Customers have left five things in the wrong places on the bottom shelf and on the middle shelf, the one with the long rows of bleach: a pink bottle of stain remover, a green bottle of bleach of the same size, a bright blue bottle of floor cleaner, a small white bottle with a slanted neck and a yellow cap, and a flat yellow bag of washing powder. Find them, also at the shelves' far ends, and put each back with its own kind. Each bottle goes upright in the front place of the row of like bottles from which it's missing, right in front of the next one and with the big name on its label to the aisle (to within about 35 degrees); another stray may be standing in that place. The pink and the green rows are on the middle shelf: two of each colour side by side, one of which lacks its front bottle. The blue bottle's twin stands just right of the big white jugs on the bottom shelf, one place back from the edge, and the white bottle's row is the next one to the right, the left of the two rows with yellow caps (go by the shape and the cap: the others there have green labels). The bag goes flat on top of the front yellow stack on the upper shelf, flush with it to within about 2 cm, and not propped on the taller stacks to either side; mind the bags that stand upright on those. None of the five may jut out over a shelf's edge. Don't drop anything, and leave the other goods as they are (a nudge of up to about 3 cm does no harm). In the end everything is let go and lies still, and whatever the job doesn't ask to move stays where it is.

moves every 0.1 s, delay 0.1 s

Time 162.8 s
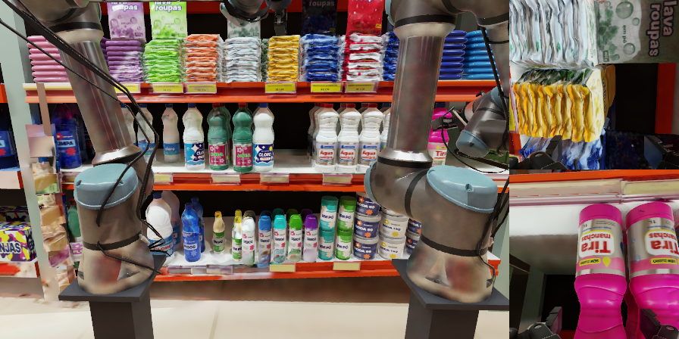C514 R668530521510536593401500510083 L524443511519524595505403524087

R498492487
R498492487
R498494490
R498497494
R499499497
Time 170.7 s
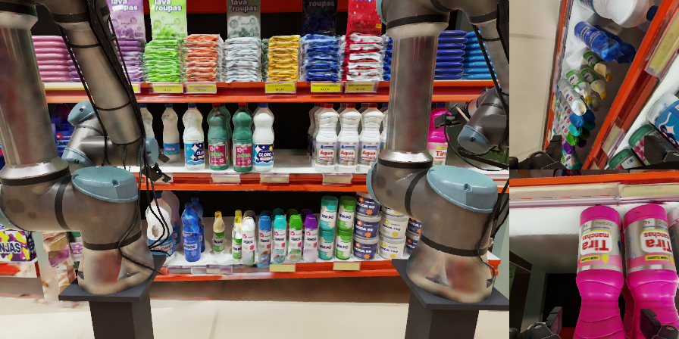C514 R668528517510536593401500510083 L426563498550563559469448580087

L396548528502471490500
L393554516503471490500
L394559503503471491500
L398562490504472491500
L405562479504474492500
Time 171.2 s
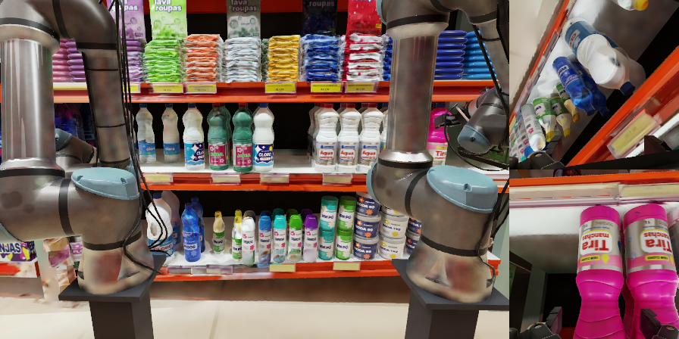C514 R668528517510536593401500510083 L394579504536556574442451565087

L416560471504476493500
L428555466504479494500
L441548466503482495500
L455539469503485496500
L468529476502489497500
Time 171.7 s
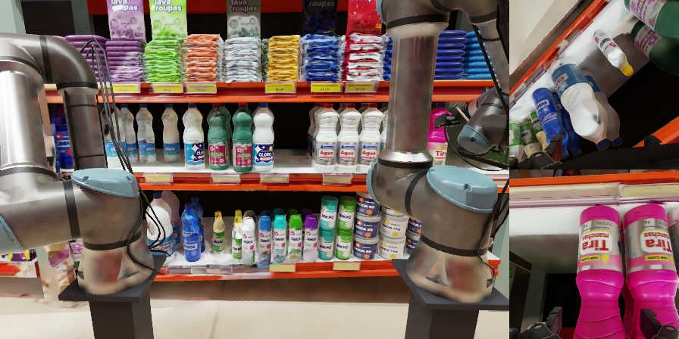C514 R668528517510536593401500510083 L372595495522551583426453548087

L480519484501493498500
L489511491501496499500
L494506496
L497503498
hold
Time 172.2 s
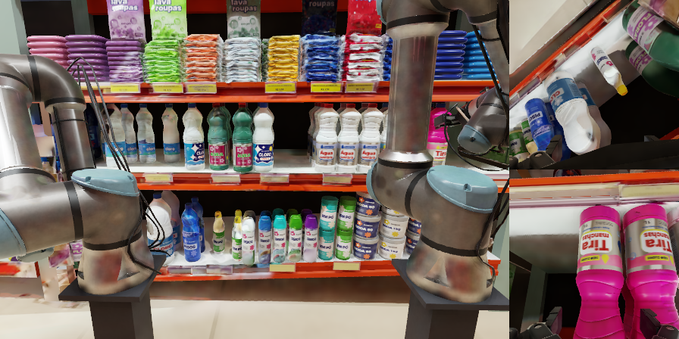C514 R668528517510536593401500510083 L367600491517550585422454543087

hold
hold
L498503503500499499500
L493511510500497496500
L485524520501494492500
L477540530501491486500
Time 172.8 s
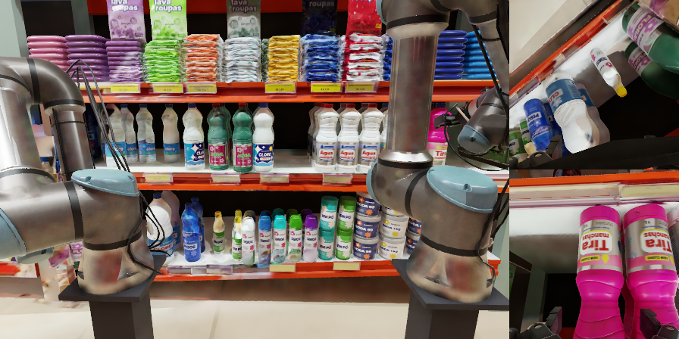C514 R668528517510536593401500510083 L365601492517549585421455542087

L471557538502488481500
L468573542503485477500
L469586542503484473500
L472595538504483471500
L478599531504484470500
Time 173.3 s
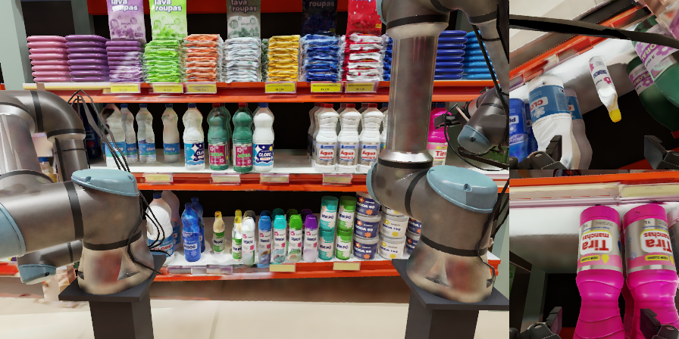C514 R668528517510536593401500510083 L356621504515543589408473528087

L484597523504485471500
L490590515504487474500
L495577509504489478500
L498558504503492483500
L500538502502495489500
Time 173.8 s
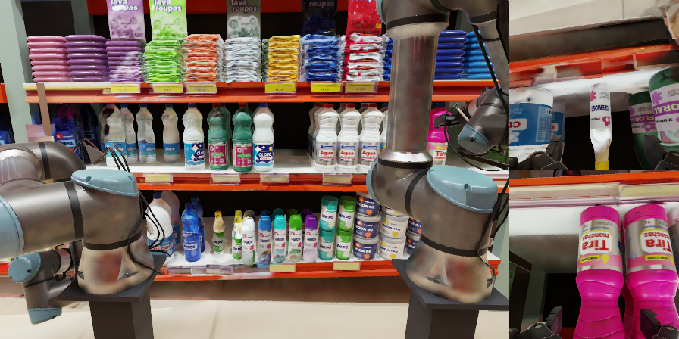C514 R668528517510536593401500510083 L352648510512536593401499514087

L501522501501498493500
L501511500500499496500
L501505500
L500502500
hold
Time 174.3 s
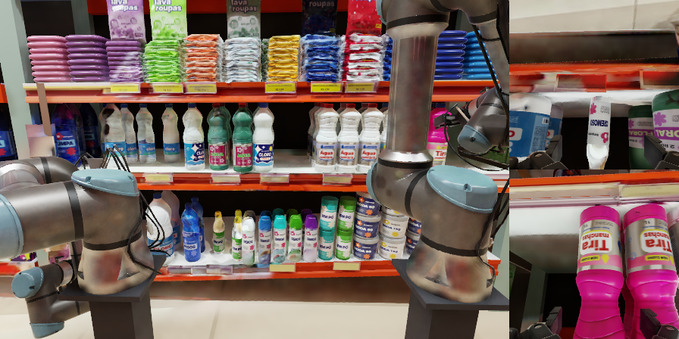C514 R668528517510536593401500510083 L352653510512534593401505512087

hold
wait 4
L500499504
L501499508
L501499513
L501499518
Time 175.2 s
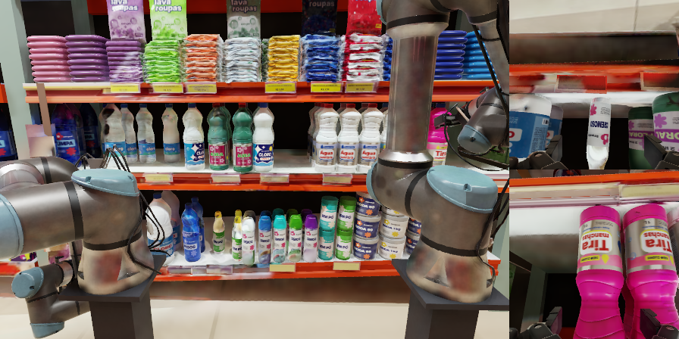C514 R668528517510536593401500510083 L352654510513534593401505511087

L501499522
L501499523
L501499525
L501499525
L501499525
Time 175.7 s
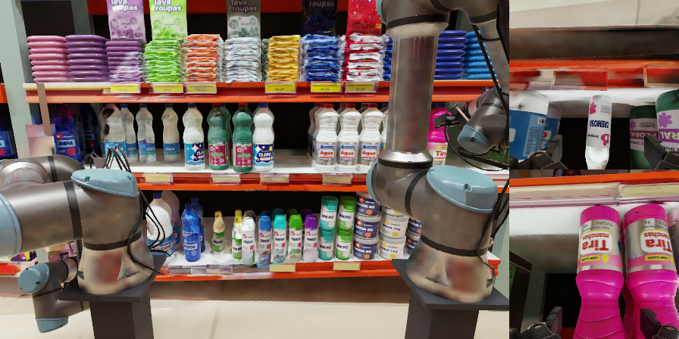C514 R668528517510536593401500510083 L353654517513535593401505511087

L502499525
L502499525
L502499524
L501499520
L501499518
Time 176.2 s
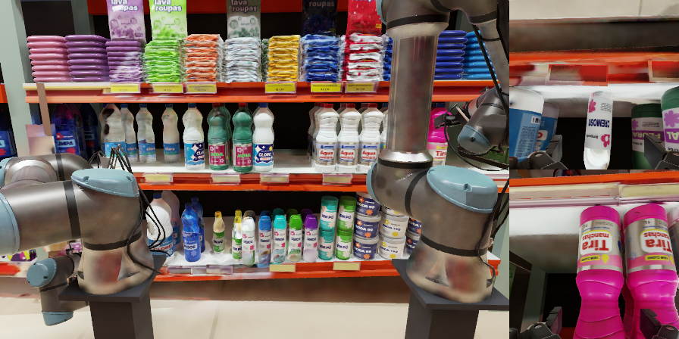C514 R668528517510536593401500510083 L353654524513535593401505511087

L501499517
L501499516
L501499513
L500498512
L500498512
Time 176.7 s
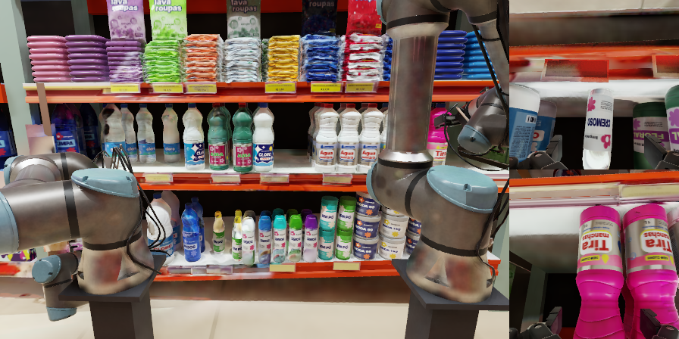C514 R668528517510536593401500510083 L353654528513535593401505511087

L500498512
L501499511
L501499510
L501499509
L500499509
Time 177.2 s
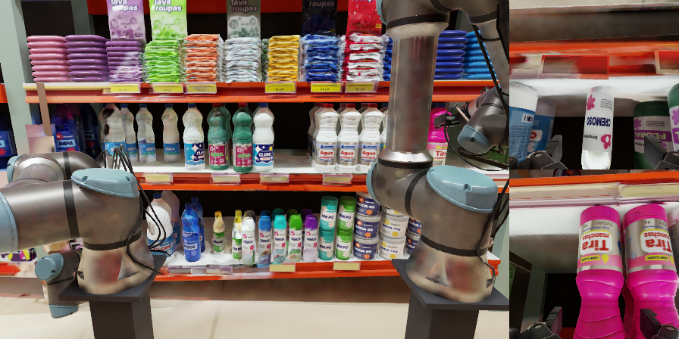C514 R668528517510536593401500510083 L353654531513535593401505511087

L500499509
L500499508
L500499508
L500499507
L500498506
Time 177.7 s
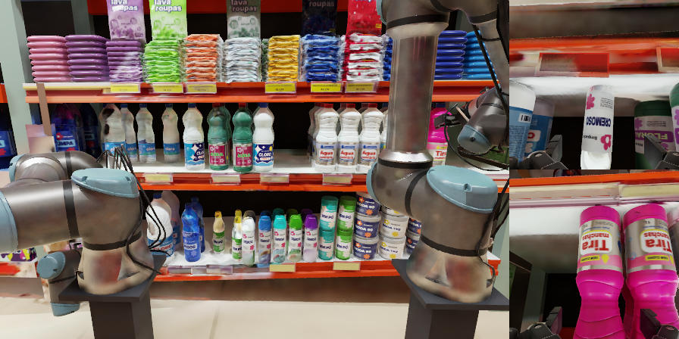C514 R668528517510536593401500510083 L353654533513535593401505511087

L501498506
L501498506
L501499506
L500499506
L500499505
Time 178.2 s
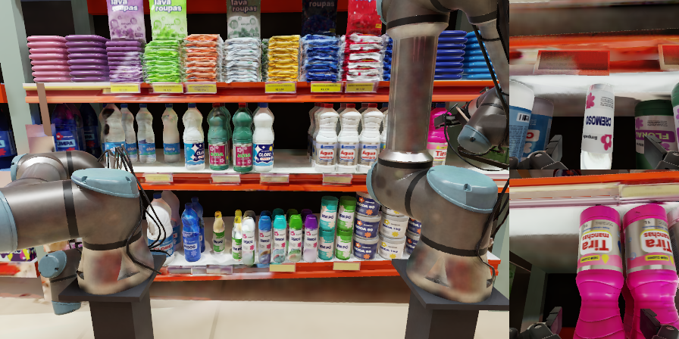C514 R668528517510536593401500510083 L354654534513535593401505511087

L500499505
L500499505
L500499505
L500499506
L500499505
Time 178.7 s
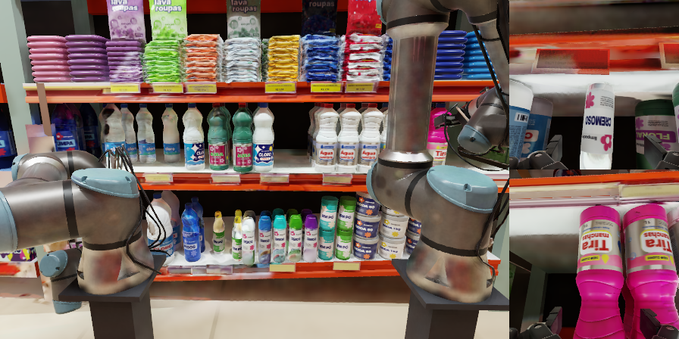C514 R668528517510536593401500510083 L354654535513535593401505511087

L500498504
L500498503
L500498502
L500499502
L500499502
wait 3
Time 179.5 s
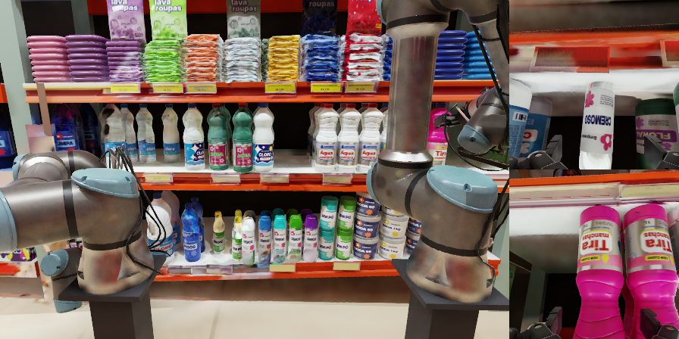C514 R668528517510536593401500510083 L354654536513534593401505511087

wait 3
L502500502500499501500
L503501505500498502500
L505501509501496503500
L507502513501494504500
L507502516500494504500
L508504517500494503500
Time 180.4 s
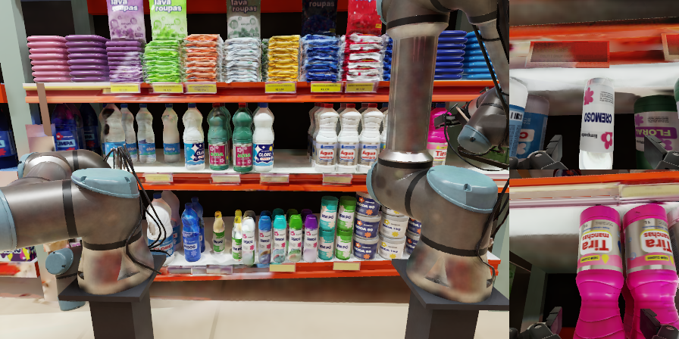C514 R668528517510536593401500510083 L355653539508534594400502508087

L507504518500495503500
L506504519500496502500
L504503519500497502500
L503503519
L502503515
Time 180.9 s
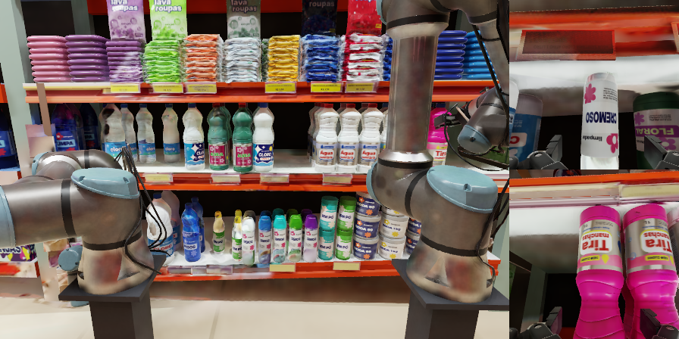C514 R668528517510536593401500510083 L356654545503534594400499503087

L502503514
L501502513
L501502512
L501502509
L501501509
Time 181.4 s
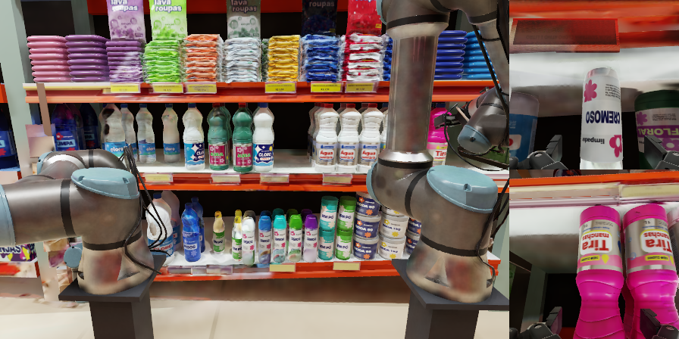C514 R668528517510536593401500510083 L356654550502534594400499503087

L501501509
L501501509
L501500509
L500500508
L500500507
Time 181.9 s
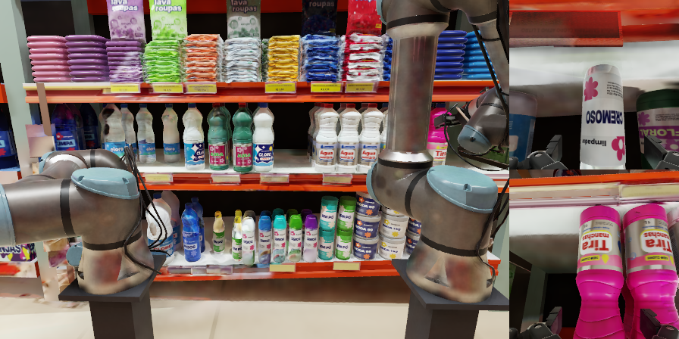C514 R668528517510536593401500510083 L357654552502534594400499503087

L500500507
L500500506
L500500506
L500500506
L500500505
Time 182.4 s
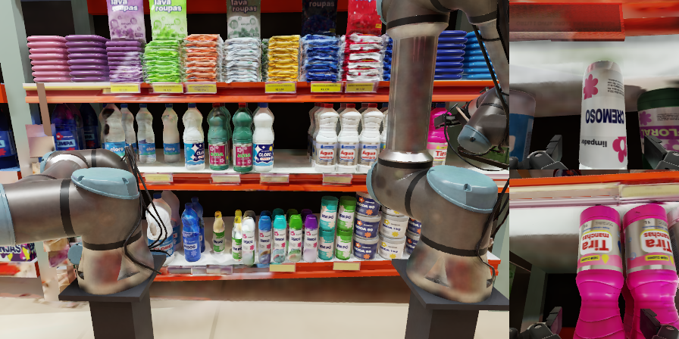C514 R668528517510536593401500510083 L357654554502534594400499503087

L500500505
L500500504
L500500504
L500500504
L500500504
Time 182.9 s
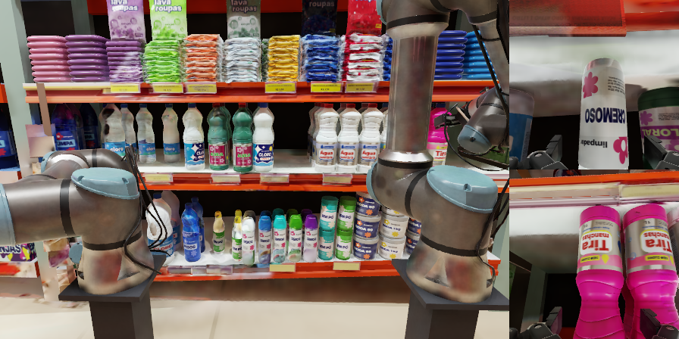C514 R668528517510536593401500510083 L357654556502534594400499503087

L500500504
L501500504
L501500504
L500500504500500500460
L500500503500500500460
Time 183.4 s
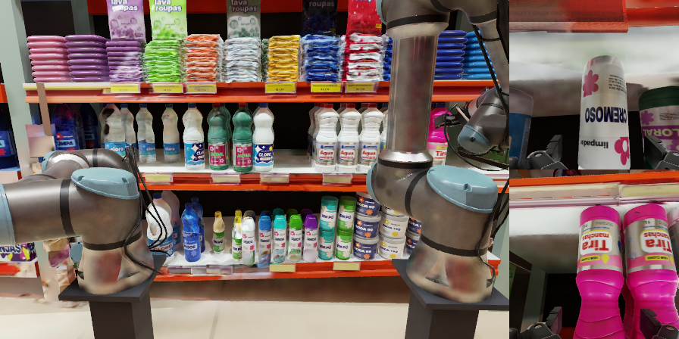C514 R668528517510536593401500510083 L357654557502534594400499503087

L500500502500500500460
hold
L500500501500500500460
L500500500500500500460
L500500500500500500460
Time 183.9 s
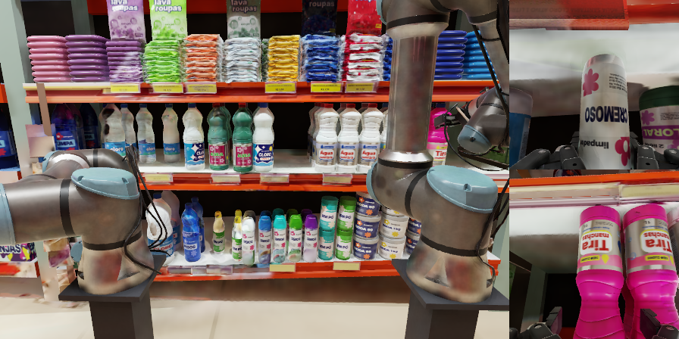C514 R668528517510536593401500510083 L357654557502534594400499503050

L500500500500500500460
L500500500500500500460
L500497499
L500494498
L500491493
L500489489
L499490484
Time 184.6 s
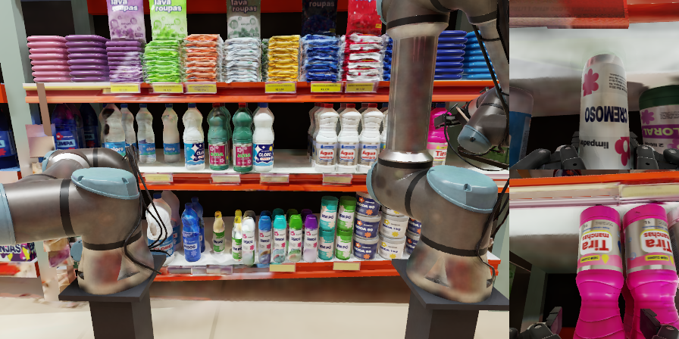C514 R668528517510536593401500510083 L357653557502535594400499503049

L498492480
L498495478
L498496477
L499497476
L499498476
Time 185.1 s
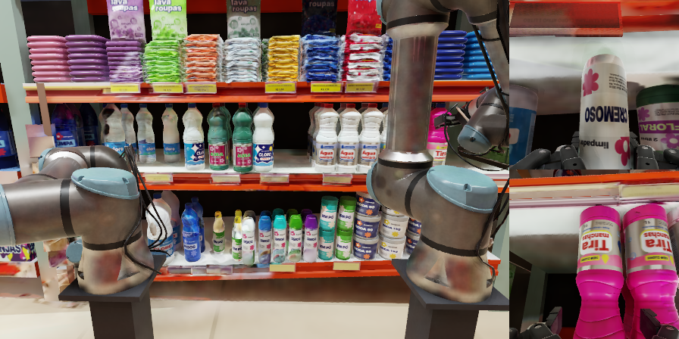C514 R668528517510536593401500510083 L357652551502535594400499503049

L499498476
L499498476
L498499475
L499499475
L499500475
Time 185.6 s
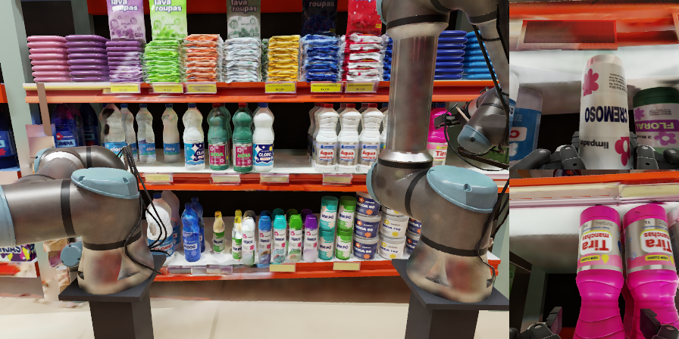C514 R668528517510536593401500510083 L356651544502534594400499503049

L499501474
L499501474
L499501474
L499501474
L499501474
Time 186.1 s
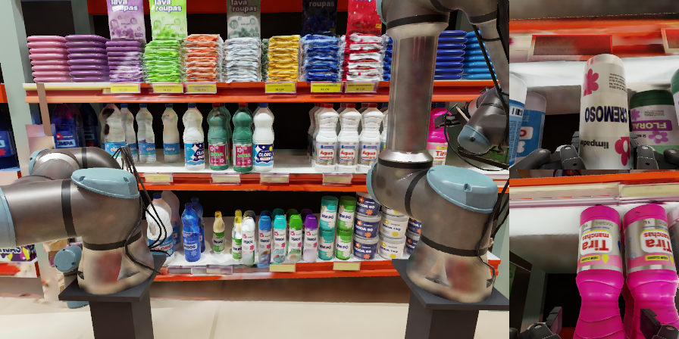C514 R668528517510536593401500510083 L356651537502534594400499503049

L499501474
L499501474
L499500475
L500500475
L500498475
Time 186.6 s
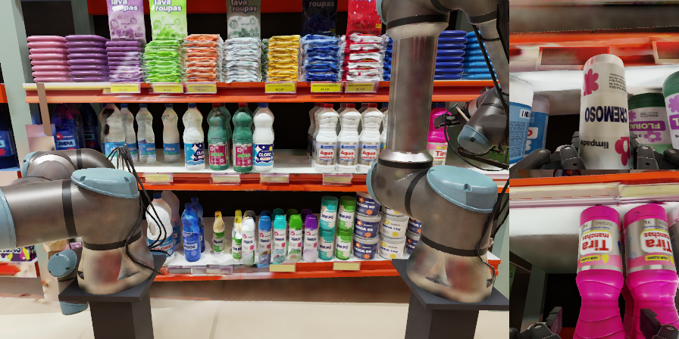C514 R668528517510536593401500510083 L356651530502534594400499503049

L500497475
L500494476500499500490
L501492476
L503492477499496500490
L504492478498494500490
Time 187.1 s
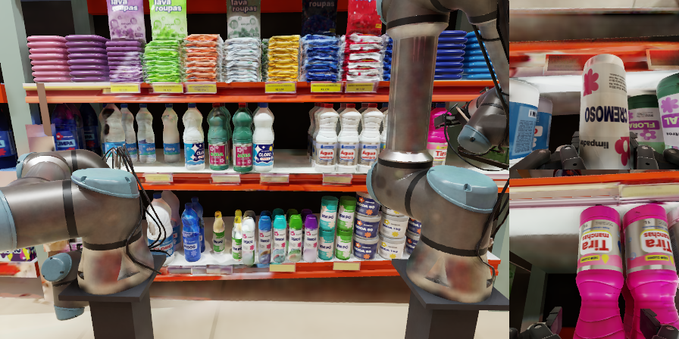C514 R668528517510536593401500510083 L356649523502534594400499502049

L506494479498491500490
L508495479497490500490
L509497479497489500490
L510499479497489500490
L509500482497490499490
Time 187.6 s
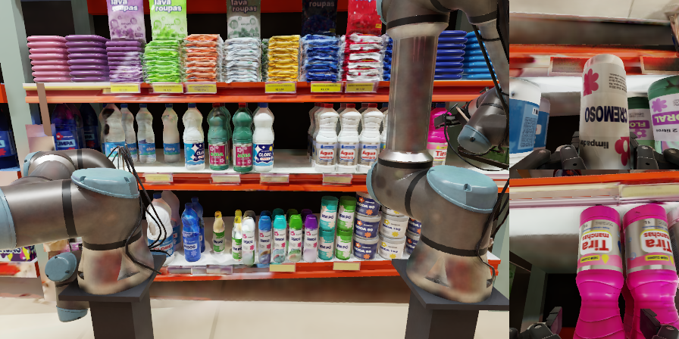C514 R668528517510536593401500510083 L358648517493537593400499492049

L508500484498491499490
L508500485498491499490
L507500486498492500490
L506501488498494500490
L505501489498494500490
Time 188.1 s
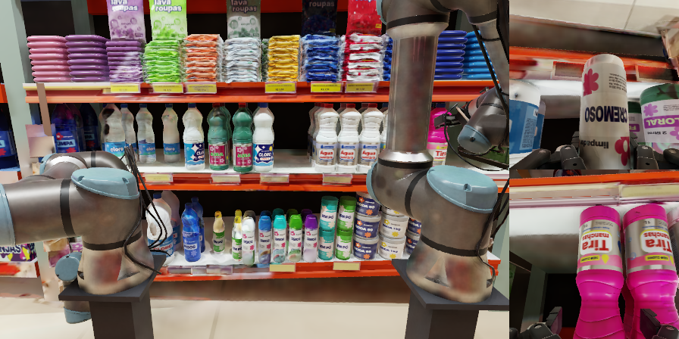C514 R668528517510536593401500510083 L360648513484539591401499483049

L505501489498494500490
L505501490498494500490
L505500490499494500490
L505500491499495500490
L504500491499496499490
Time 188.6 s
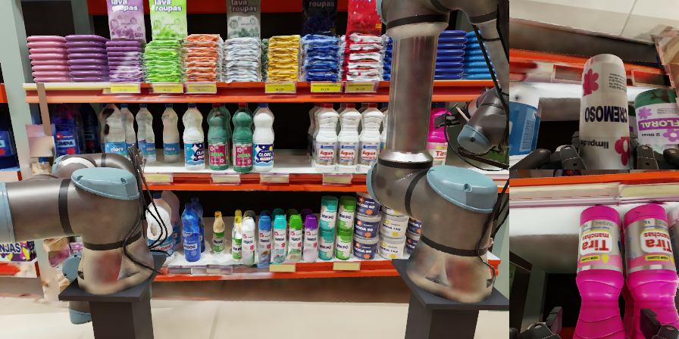C514 R668528517510536593401500510083 L362648510479541589403499477049

L504500492499496499490
L504500492499496499490
L503501492499496500490
L503501493499497500490
L503501493499497500490
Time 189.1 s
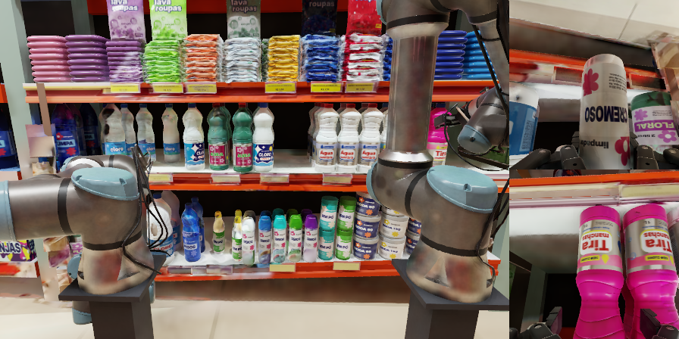C514 R668528517510536593401500510083 L363648508475542588404499473049

L503501494
L503500494499498500490
L502500495
L502500495499498500490
L502500495499497500490
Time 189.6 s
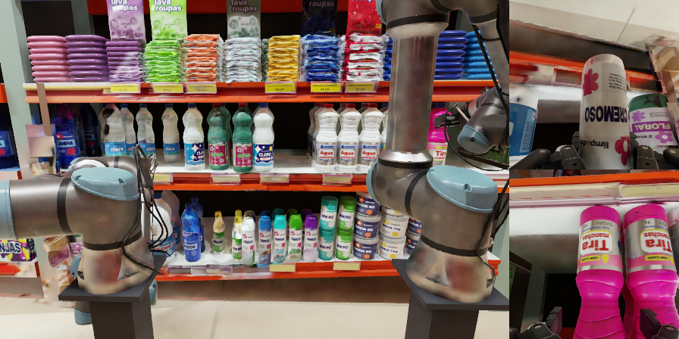C514 R668528517510536593401500510083 L364648507474542587404499471049

L502500495
L502501495
L502501495499497499490
L502501494
L502500494
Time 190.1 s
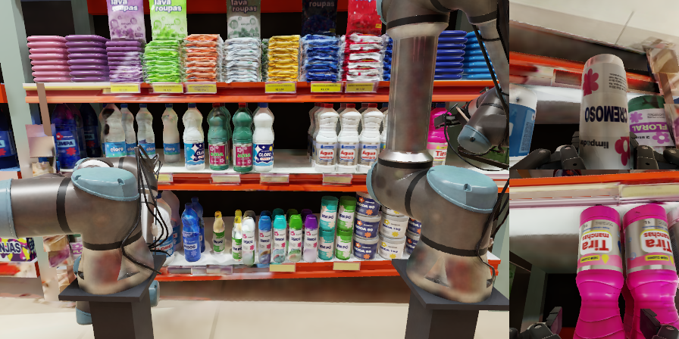C514 R668528517510536593401500510083 L364648506471543586405499469049

L502500495
L501500496
L501500497
L500501498
hold
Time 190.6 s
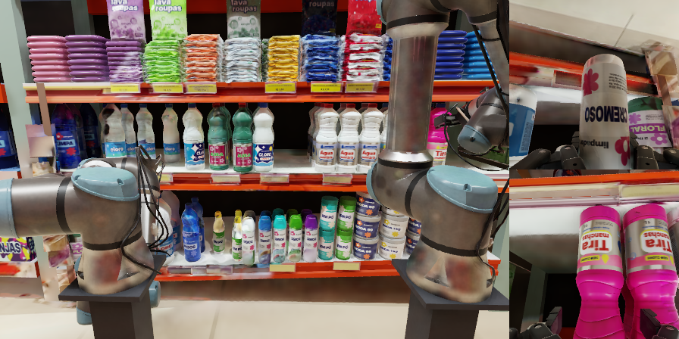C514 R668528517510536593401500510083 L365648505471544585405499468049

hold
L502501500
L509501504
L519502510499501500490
L532504517499503499490
L546506523499505499490
L560507527498507499490
L573508529498508499490
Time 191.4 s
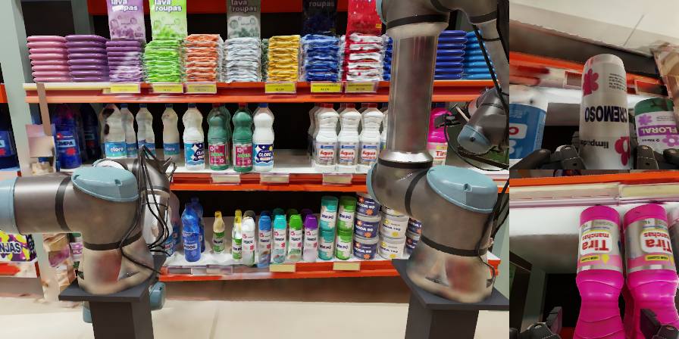C514 R668528517510536593401500510083 L373649509473544586405500470049

L584507529498509500490
L593506527499510500490
L601504523500511501490
L606502518501511501490
L610500512502512501490
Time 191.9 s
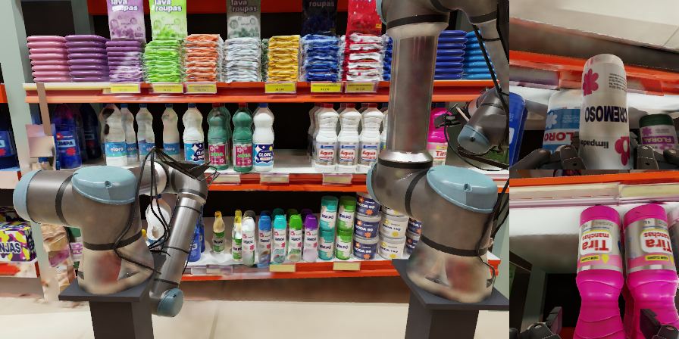C514 R668528517510536593401500510083 L400651518482545587402500480049

L611497506503512501490
L609494499505513502490
L605491493506513501490
L599489488507512501490
L591488485507512501490
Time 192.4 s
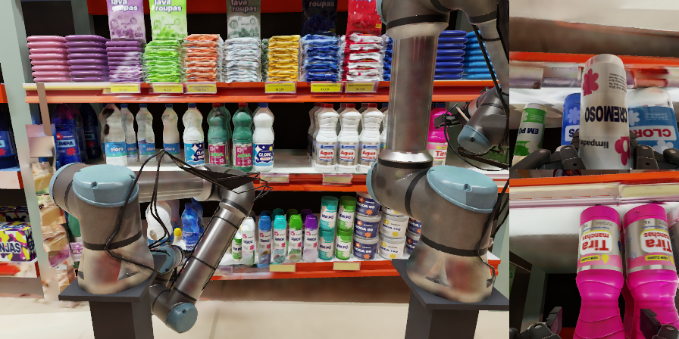C514 R668528517510536593401500510083 L432649519493541591400499493049

L581488483507511500490
L570489482506509500490
L556490484505508500490
L541493487504506500490
L526495492503504500490
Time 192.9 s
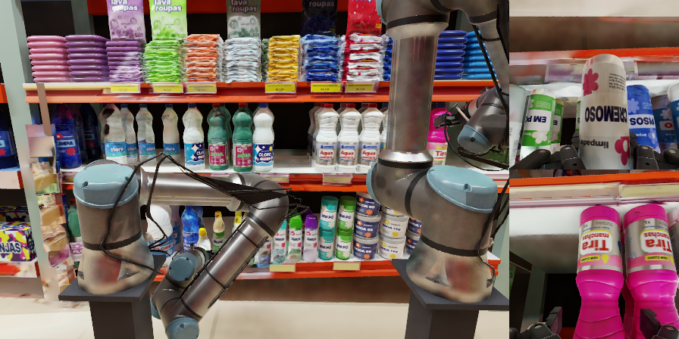C514 R668528517510536593401500510083 L454646514502535594400499503049

L515497495
L507499498
L504499499
hold
hold
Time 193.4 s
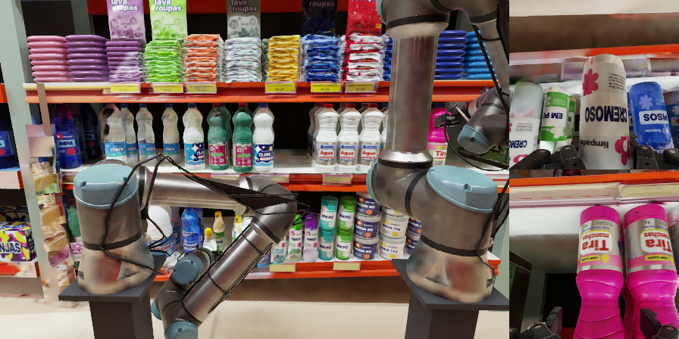C514 R668528517510536593401500510083 L458645513504534594400499505049

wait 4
L500501504
L500501507
L500501513
L500501517
L500501520499500500490
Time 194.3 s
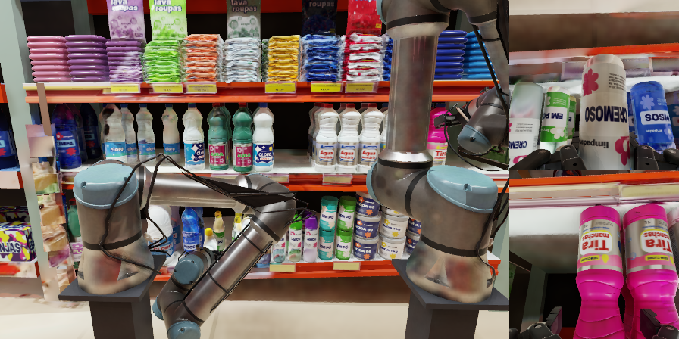C514 R668528517510536593401500510083 L458645515504534594400499505049

L500501522
L501501523
L501501524
L501501524
L501501524
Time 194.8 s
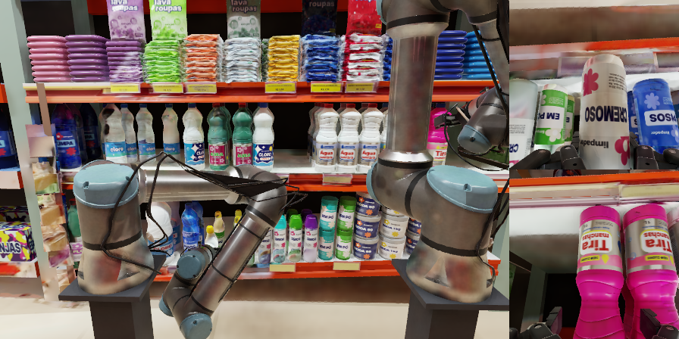C514 R668528517510536593401500510083 L458646521504535594400499505049

L501501524
L501501524
L501500524
L500500524
L500500524
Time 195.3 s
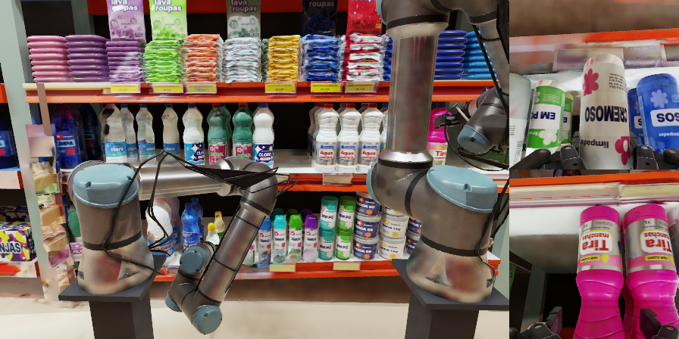C514 R668528517510536593401500510083 L458646529504535594400499505049

L500500524
L501500524
L501500524
L501500524
L501499523
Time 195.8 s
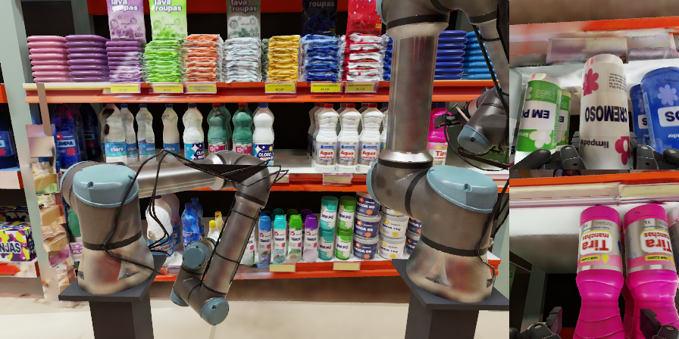C514 R668528517510536593401500510083 L458647536504535594400499505049

L501499519
L501499517
L500499516
L500499515
L500499512
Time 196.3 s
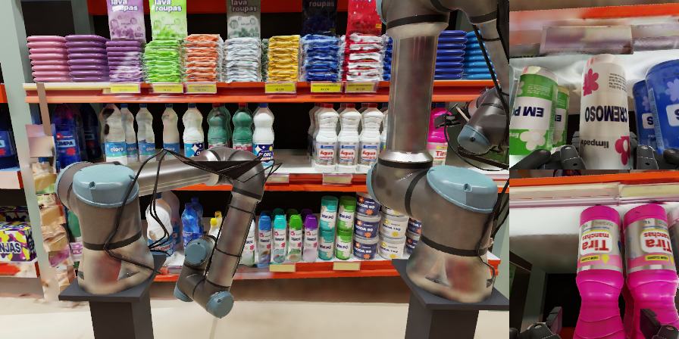C514 R668528517510536593401500510083 L459647541504535594400499505049

L500499512
L500500511
L500500511
L501500510
L501499509
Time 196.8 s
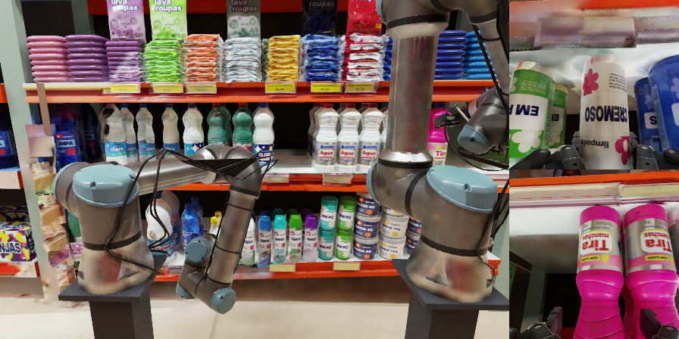C514 R668528517510536593401500510083 L459647544504535594400499505049

L501499509
L500500508
L500500507
L500501507
L500501506
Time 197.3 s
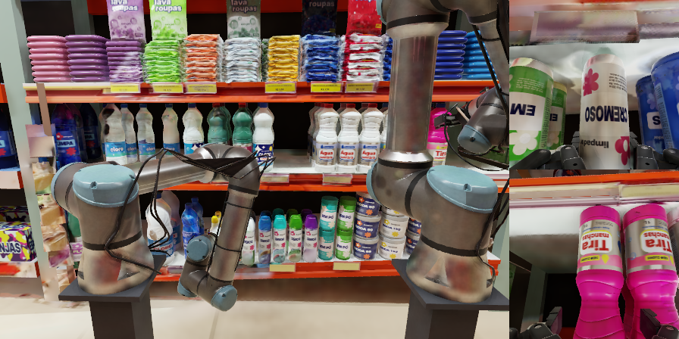C514 R668528517510536593401500510083 L459647547504535594400499505049

L500501506
L500500505
L500500505
L500500504
L500501504
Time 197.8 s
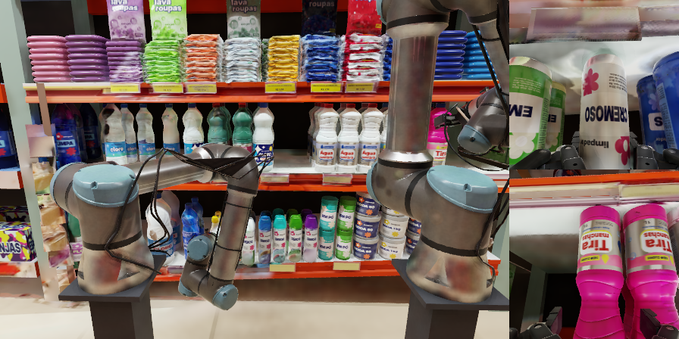C514 R668528517510536593401500510083 L459648548504535594400499505049

L500501503
L500502503
L500503502
L500503502
L500504502
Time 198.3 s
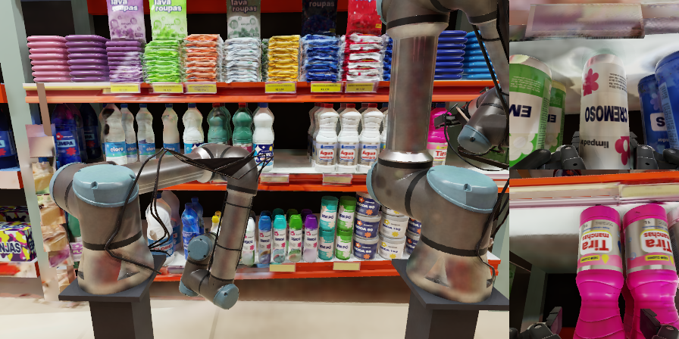C514 R668528517510536593401500510083 L459648549504534594400499505049

L499505501
L499504501
L499503500
L499502500
hold
